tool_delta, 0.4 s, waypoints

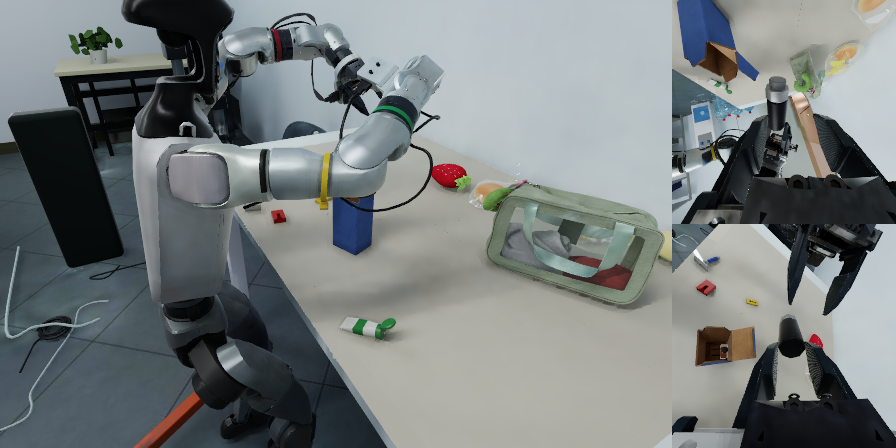R 103 212 770, -17 57 80, 64 -56 53, 29. L 83 204 839, 57 64 -51, 80 -31 52, 50. Camera 483, 0 50 86, 100 0 0

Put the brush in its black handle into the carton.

R517488486518490467471 L510493492499500470501
